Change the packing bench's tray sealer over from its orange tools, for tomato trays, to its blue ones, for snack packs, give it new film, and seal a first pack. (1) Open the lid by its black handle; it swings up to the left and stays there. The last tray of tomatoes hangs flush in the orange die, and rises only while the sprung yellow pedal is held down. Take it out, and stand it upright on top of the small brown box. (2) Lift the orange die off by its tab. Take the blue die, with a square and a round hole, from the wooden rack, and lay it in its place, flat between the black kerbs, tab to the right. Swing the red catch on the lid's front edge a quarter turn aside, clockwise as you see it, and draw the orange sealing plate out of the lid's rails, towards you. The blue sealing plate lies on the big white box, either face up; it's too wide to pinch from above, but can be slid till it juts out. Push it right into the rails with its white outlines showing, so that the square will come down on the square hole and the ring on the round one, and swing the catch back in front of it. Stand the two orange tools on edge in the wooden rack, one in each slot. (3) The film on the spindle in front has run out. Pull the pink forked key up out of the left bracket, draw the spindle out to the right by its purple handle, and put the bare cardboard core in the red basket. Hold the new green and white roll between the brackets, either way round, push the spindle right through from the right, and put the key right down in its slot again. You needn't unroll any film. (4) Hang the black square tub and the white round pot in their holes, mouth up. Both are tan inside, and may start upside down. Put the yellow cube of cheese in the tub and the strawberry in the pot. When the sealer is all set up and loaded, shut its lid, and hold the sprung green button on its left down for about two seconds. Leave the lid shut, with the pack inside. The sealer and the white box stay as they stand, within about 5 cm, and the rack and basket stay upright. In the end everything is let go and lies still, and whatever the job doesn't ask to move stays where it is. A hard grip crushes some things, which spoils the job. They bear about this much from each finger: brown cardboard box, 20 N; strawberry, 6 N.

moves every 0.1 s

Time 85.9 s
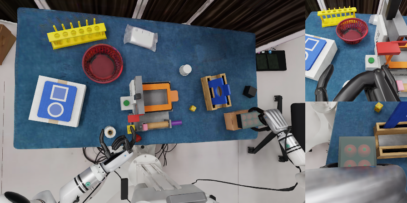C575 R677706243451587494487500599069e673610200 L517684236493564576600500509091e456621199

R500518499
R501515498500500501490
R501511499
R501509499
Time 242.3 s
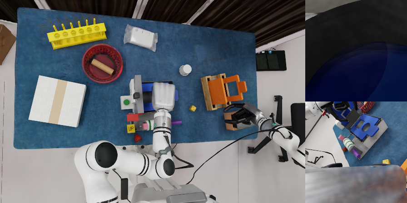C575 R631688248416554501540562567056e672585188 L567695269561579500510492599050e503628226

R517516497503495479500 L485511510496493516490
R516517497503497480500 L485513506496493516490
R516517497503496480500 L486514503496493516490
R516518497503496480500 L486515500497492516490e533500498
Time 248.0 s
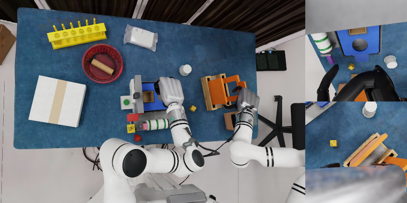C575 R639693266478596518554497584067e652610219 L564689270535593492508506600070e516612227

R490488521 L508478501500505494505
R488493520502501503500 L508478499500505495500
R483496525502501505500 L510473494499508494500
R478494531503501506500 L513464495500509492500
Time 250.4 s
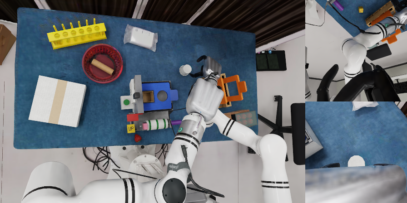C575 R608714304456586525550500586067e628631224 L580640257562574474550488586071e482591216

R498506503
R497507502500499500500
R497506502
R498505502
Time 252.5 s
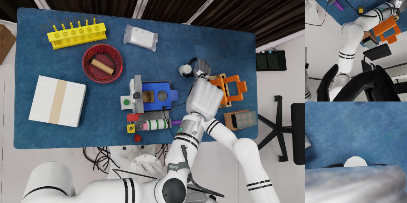C575 R606730305456587524549500587048e617644219 L580640257562574474550488586071e482591216

R500500500500500500475
R501500500500500500484
R501500500500500500484
R501500500500500500484
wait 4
R499485499500501503490 L499513500
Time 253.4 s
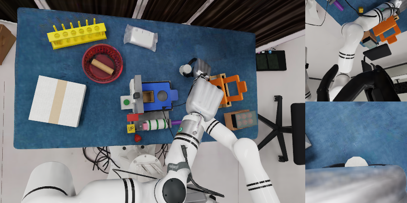C575 R605729305456586524549501587044e618643219 L580640257563574474550488586071e482592217

R497470498499502506490 L499525500
R500465500499502506490 L499530498
R497476497498503510490 L501531498
R493485493497504515490 L501536499
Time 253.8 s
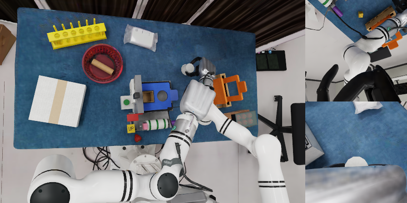C575 R604719303446581524551509585044e627634223 L579651258562574475550487586071e483601220

R494491495498503512490 L500529498
R495492495498504512490 L500528497
R492493493497505515490 L501532498
R494494495498503512490 L500529497
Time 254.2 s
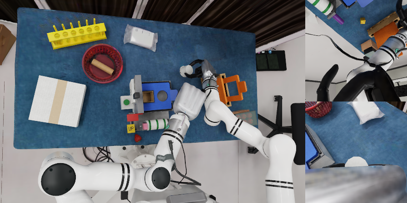C575 R601716301434571525553521582044e635631223 L579663257562574474550488586071e483611222

R494492494498503513490 L500512498
R493491491496504517490
R494489489496504519490
R495488489496504520490
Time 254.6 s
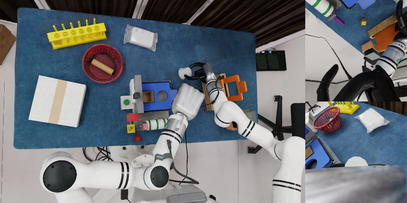C575 R599713298422557525551535578044e643629221 L579665257562574474550488586071e483613222

R495488488495504520490
R496487489495504520490
R496486488496504519490
R497486487496504519490
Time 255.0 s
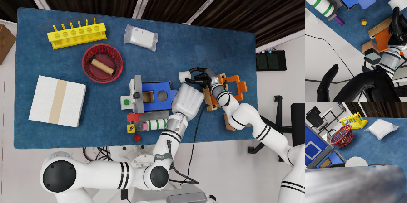C575 R597708292409533527542556572044e656628215 L579665257562574474550488586072e483613222

R497486486495503520490
R498486487495503520490
R498485488496503520490
R498485487496503520490
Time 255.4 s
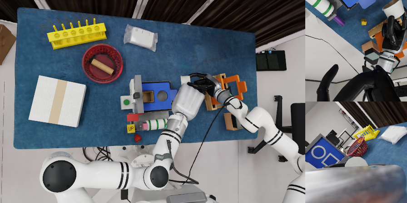C575 R596703286405508529526571565044e665628208 L579665257562574474550488586072e483613222

R499486486495504520490
R499486486495504520490
R499486486495503519490
R499486487496504520490e512500486
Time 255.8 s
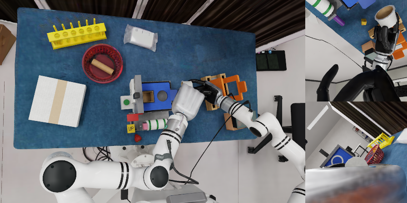C575 R595698279407485532507580559044e671628202 L579665257562574474550488586072e483613222

R500486488495505520490
R501487487494505520490
R499485487494506521490
R499486486494506521490
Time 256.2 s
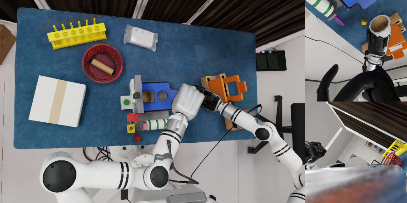C575 R595693273416463539489584554044e674638190 L579665257562574474550488586072e483613222

R497487484494505521490
R497487484494505521490
R497486483494505520490
R497486483495506520490
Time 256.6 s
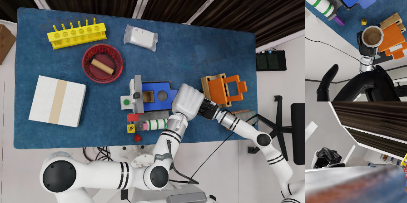C575 R594688266432445548469582548044e673650178 L579665257562574474550488586072e483613222

R497487482495506520490e488529465
R497487481494506520490
R497488482495506518490
R497490485496505515490
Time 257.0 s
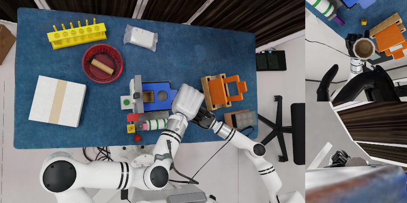C575 R593683259451434558453575546044e669659165 L579665257562574474550488586072e483613222

R498492488496504512490
R498495493498502507490
R498496494498502506490
R498495494498503506490
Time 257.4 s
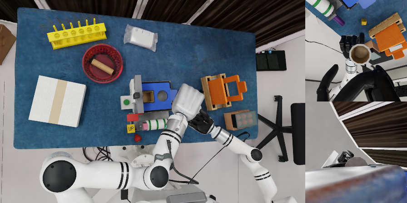C575 R592681256460432561447572545044e666662160 L579665257562574474550488586072e483613222

R498496493498502506490
R499496495499502505490
R499496495499502505490
R499496494498502506490
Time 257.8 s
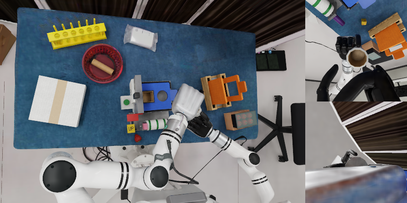C575 R592680253467431564443569545044e664663155 L579665257562574474550488586072e483613222

R499497495499502505490
R499498497
R499498500
hold
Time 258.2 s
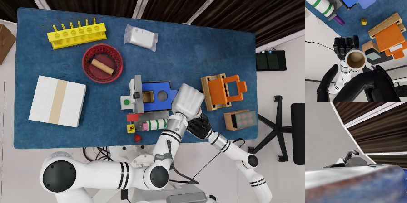C575 R592679252471430565441567545044e663664153 L579665257562574474550488586072e483613222

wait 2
L507507498
L512513496
L513515494501500500500
L510511496
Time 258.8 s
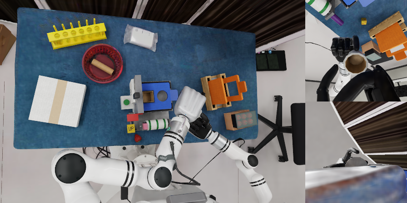C575 R592679252471430565441567545044e663664153 L583669255563574474550487586072e487618223

L508509497
L506507499
L505506499
L504505499
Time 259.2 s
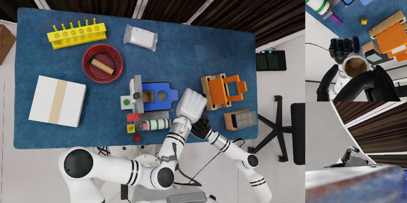C575 R592679252471430565441567545044e663664153 L586672255563573474550487586072e490621224

L504505499
L504505499
L504505499
L502503500
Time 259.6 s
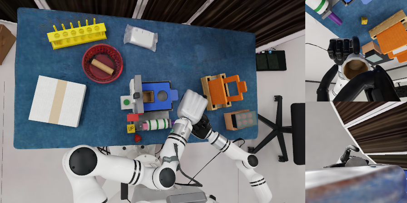C575 R592679252471430565441567545044e663664153 L587674254563573474550487586072e492623225

L501502501500500500460
L500500501500500500460
L500501500500500501471
R499500498 L499500501501500500481
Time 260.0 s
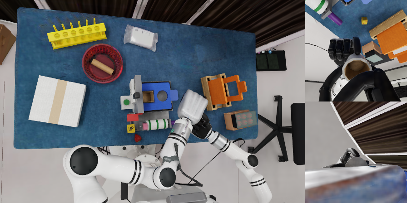C575 R592679252471430566441567546044e663664153 L588674254563574474550487586047e492623225

L499500501501500500482
L499500501500500500482
hold
hold
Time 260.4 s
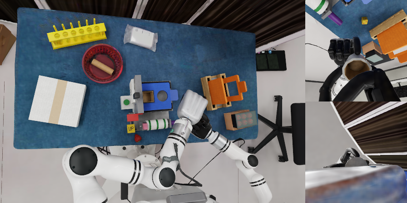C575 R592679252471430565441567546044e663664153 L587674254563573474550487585047e492623225

hold
hold
R499500499500499500529
R499500500500499500529
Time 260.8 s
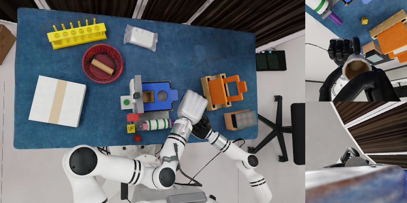C575 R592679252471430565441567545046e663664153 L588674254563573474551487585047e492623225

R499500500500500500519
R504502504499502500506 L501500498
R503502502 L501500498
R502501501 L501500498
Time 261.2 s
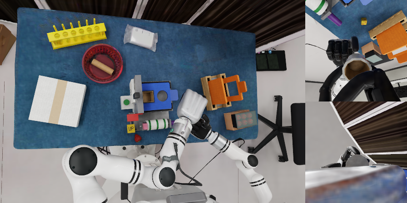C575 R591679252471430565440567545061e663664153 L587674254563574475550487586047e492623225

hold
R505511491
R509521481
R510523480
R509516491500497494489 L495511505504502506490
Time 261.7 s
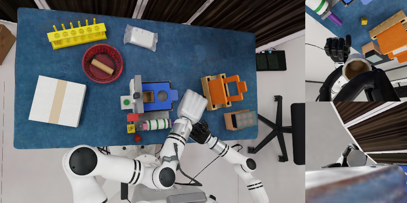C575 R594686245469431565441568544062e661665149 L587675254561575475551487585047e492623225

R508513500502494486489 L489522511507503513490
R509512503503492482495 L486528514508504515490
R508511502503492482500 L487526514508505515490
R508510502504492481500 L487527514508505515490
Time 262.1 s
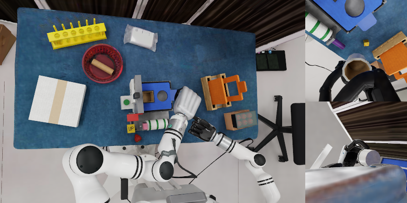C575 R597691246447438558454579542057e669659155 L581685260543588481558489581047e495623225

R507510502504492481500 L487526514508504515490
R506509502504493481500 L487527513508504515490
R506509502504493481500 L487527513508505515490
R506509501504494481500 L487527513507505515490
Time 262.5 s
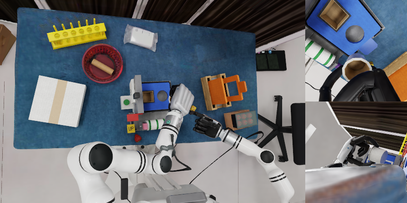C575 R600695247428452550472586542057e676649162 L576696265521597490565494576047e499624226

R505508501504494481500e514476516 L487527513507504514490
R504507501505494481500e512475517 L488527513508505514490
R504507502506494481500 L487528513508505515490
R504507501505494481500 L493516507505503509490
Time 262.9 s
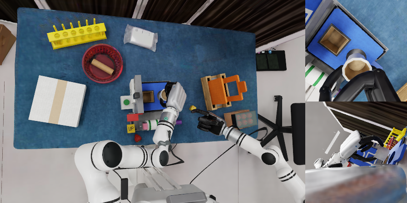C575 R602698248416468544490589545057e681640168 L571705271503600499570499572047e504626226

R504507500505493480500 L499505501501501503490
R503507500506493480500
R502507500506493480500
R502507500506494481500
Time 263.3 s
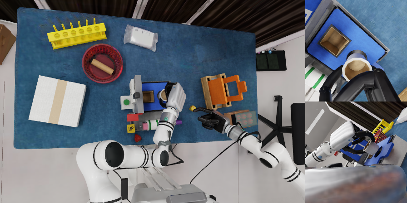C575 R605702249407490536511585551057e683632175 L570707270500600499571500571047e505627226

R502505502506494482500
R502506501505495482500
R502506502505496482500
R502506502505495482500
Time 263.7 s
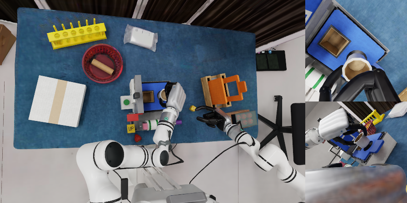C575 R607705250406516530531574559056e680636180 L570707271500600499570500571047e505627226

R502506502505495481500
R502507501505495481500
R501507500505495482500
R502508501505496482500
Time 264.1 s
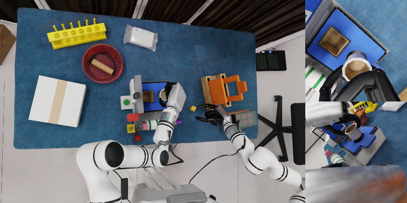C575 R609707251412538527546559566056e675638189 L570706271500600499571500571047e505627226

R502509501505496482500e482504530
R501509501505495482500e479503530
R502509502505494481500
R502509502504495482500
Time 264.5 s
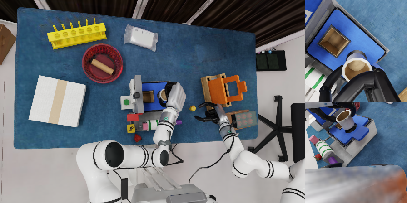C575 R611711252423558525555541573056e667641200 L570706271500600499571500571047e505627226

R503510502504495482500
R504511503505495481500
R505513503505495481500
R505514503504495483500
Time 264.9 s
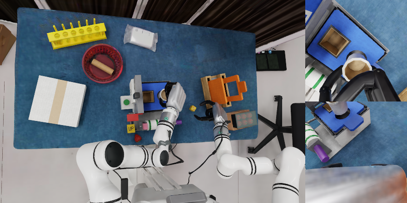C575 R613715254439575525558521579056e657645207 L570706271500600499570500571047e505627226

R504513503504495486500
R503510503503496489500
R503508502502497491500
R503506502502498492500
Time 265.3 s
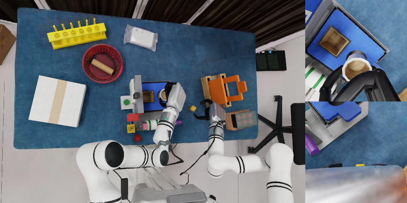C575 R615719255450582526556509582056e651648209 L570706271500600499570500571047e505627226

R502506501502498493500
R501506501502498494500
R502506502501498494500
R502506502501498494500
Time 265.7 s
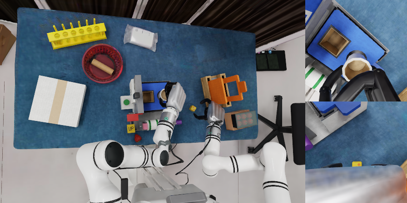C575 R616721256456586527555502584056e647650210 L570706271500600499570500571047e505627226

R501503501501498497500
hold
hold
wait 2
L500505500
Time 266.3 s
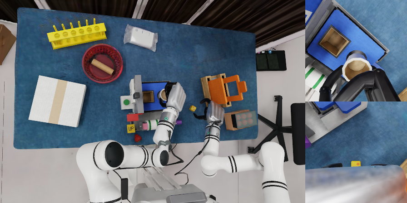C575 R616722256458587527553500585056e646650210 L570707271500600500570500571047e505627226

L500510500
L500514498
L500513498
L500511498
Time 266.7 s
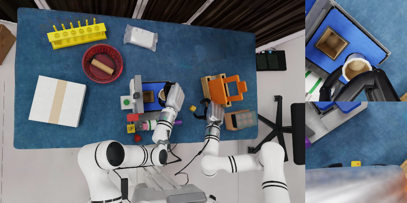C575 R616722256457587527553500585056e646650210 L570710271500600500570500571047e505630225

L500507498
L500507498
L500507499
L499509498
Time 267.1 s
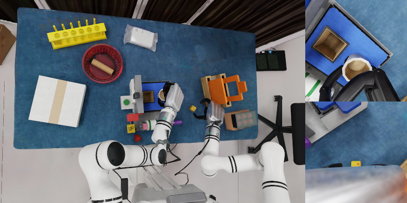C575 R616722256457587527553500585056e646650210 L571713271500600500570500571047e506632225

L499508498
L500506498
L500504499500500500521
L500502499500500500521
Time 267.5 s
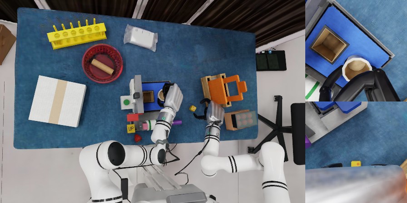C575 R616722256457587527553500585056e646650210 L571714271500600500571500571051e506633225

L500502499500500500513
L499501499500500500505
hold
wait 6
R498510501 L498486496499501499500
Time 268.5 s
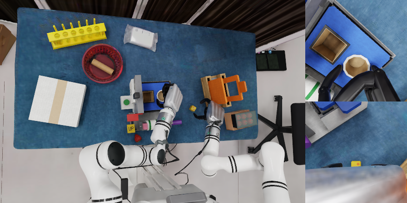C575 R616722256457586527553500585056e646650210 L570714270500600499571500571056e505632225

R497520502 L496472492498502499500
R497522500 L495468496498502499500
R497519500 L490480487496505498500
R497518501 L485491475493508497500
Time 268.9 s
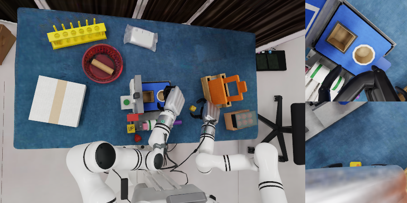C575 R615730257457586527553500585056e644654209 L568705264503600494575502566056e498623226

R498517500 L481497472492508498500
R499510500 L483493473494509497493
R500503499 L485491470496511495493
L485491469496511494500
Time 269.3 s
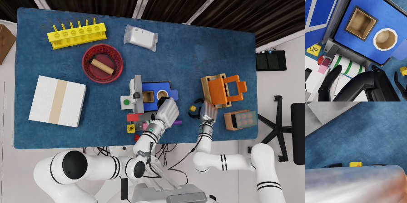C575 R615733257457586526553500585056e642655208 L562702252508598484584502555056e482618221

Re496497504 L485490469497510494500
Re495497505 L486489469499511494500
L487489468499511494500
L486498469501509496500e468505473
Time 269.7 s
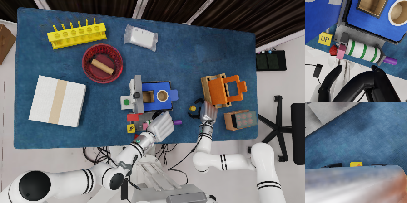C575 R615733257457587526553500585056e642655209 L557698239514597481591495542056e466619211

L485507470504507498500
L485513468504507499500
L488521475505503502500
L488529482506499505500
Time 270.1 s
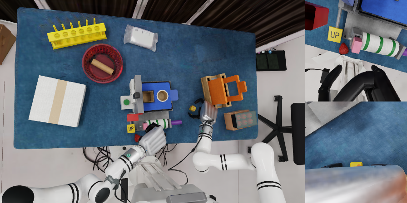C575 R615733257457587527553500585056e642654209 L551705228511599487594494535056e458626201

L491530485505497505500
L494520490503497503500
L497517493503497502500
L496517496504498503500
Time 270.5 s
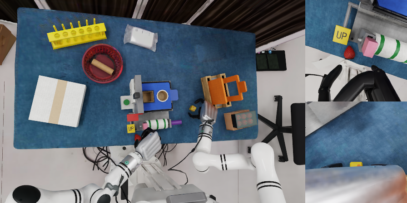C575 R615733257457587527553500585056e642654209 L549712225507600493593496538056e459636198

Re496497504 L496518494503498503500e505518496
Re495497504 L497513496503498502500
L498511497502499502500
L498509498502499502500
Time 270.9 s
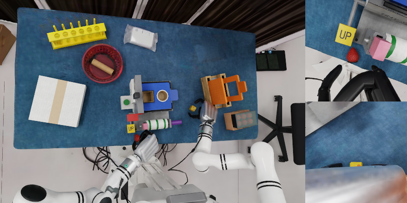C575 R615733257458587526553500585056e641653210 L547719223503600497592499540056e460642195

L498507498
L499507497501499501500
L498507499
L498507498501499501500
